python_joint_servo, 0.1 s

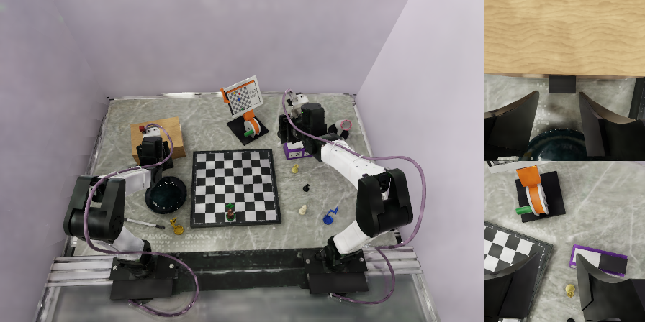R joints 15 90 60 -2 -5 -1, 429 -179 165, 79 29 -54, 33 -94 -2, 52. L joints -8 90 37 13 -17 -11, 380 299 55, 76 19 -62, 22 -98 -3, 56. Camera -173 22 953, 52 -4 -86, -4 -100 2
right.servo_j([0.254, 1.573, 1.040, -0.043, -0.083, -0.019])
right.gripper.move(0.052)
left.servo_j([-0.131, 1.579, 0.648, 0.225, -0.302, -0.193])
left.gripper.move(0.056)

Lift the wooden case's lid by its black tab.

left.servo_j([-0.118, 1.578, 0.664, 0.267, -0.268, -0.188])
